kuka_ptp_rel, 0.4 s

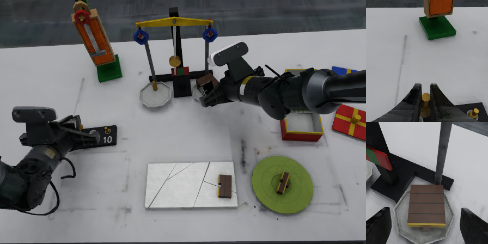R joints 28 112 -55 -10 -15 7, 431 -62 68, 67 40 -62, 50 -87 -2, 71. L joints -4 103 -13 0 -59 -5, 341 280 74, 88 -4 -46, -4 -100 0, 9. Camera 17 -2 569, 52 5 -85, -2 -100 -7

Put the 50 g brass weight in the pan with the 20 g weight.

R: PTP_REL {A1 -0.02, A2 0.05, A3 0.02, A4 -0.07, A5 -0.12, A6 0.04}
R: GRIP(71.7)
L: PTP_REL {A1 -6.47, A2 -0.27, A3 -6.41, A4 -1.57, A5 6.44, A6 -0.04}
L: GRIP(0.0)
